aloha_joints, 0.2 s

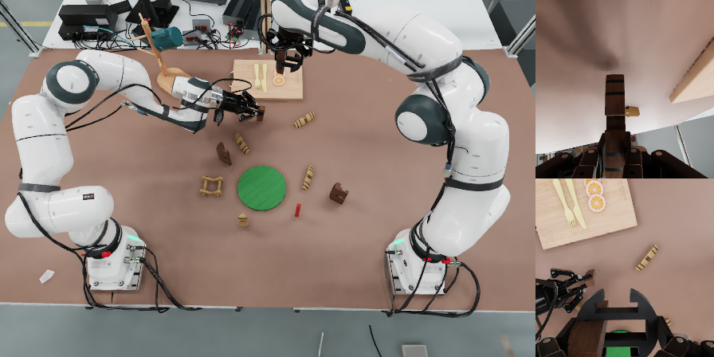R joints 40 27 0 -67 0 95 54, 530 -77 366, 0 0 -100, -24 -97 0, 83. L joints 13 58 -55 -106 -63 166 -35, 545 27 88, 6 -88 -47, 98 -3 19, 21. Camera -281 -27 1123, 44 2 -90, 2 -100 -1
[0.219, 1.020, -0.962, -1.852, -1.098, 2.892, -0.618, 0.23, 0.693, 0.472, 0.003, -1.177, -0.001, 1.655, 0.947, 0.93]

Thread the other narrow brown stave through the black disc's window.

[0.136, 0.947, -0.936, -1.871, -1.034, 3.005, -0.574, 0.00, 0.693, 0.472, 0.003, -1.177, -0.001, 1.655, 0.947, 0.49]
